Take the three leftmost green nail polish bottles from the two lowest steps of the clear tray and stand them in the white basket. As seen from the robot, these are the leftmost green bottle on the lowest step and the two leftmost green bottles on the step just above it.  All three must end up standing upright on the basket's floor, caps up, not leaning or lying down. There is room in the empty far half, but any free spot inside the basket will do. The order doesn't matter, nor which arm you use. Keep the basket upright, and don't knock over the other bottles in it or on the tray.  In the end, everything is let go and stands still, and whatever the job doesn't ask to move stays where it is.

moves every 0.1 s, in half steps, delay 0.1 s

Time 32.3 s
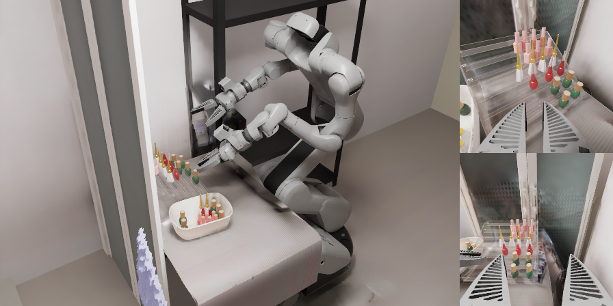C534 R463766699422535449446502584119e609717771 L467792647423564502503500600032e601764651

L516518540500496493500
L510510514e502496533
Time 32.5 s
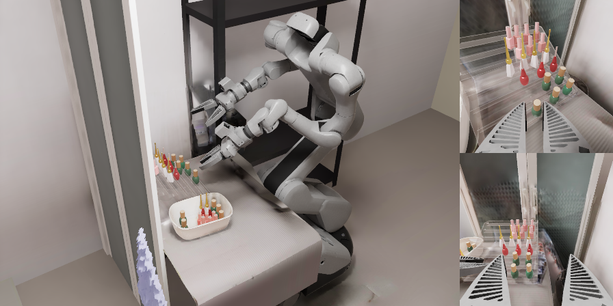C534 R463766699422535449446502584119e609717771 L469793651425566501501499600032e602764656

L507504504e503496524
hold
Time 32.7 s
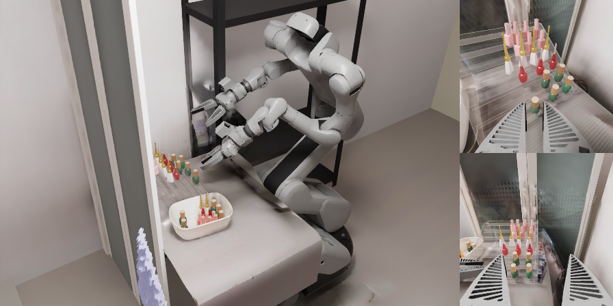C534 R463766699422535449446502584119e609717771 L470794652426567501501499600032e602764658

hold
hold
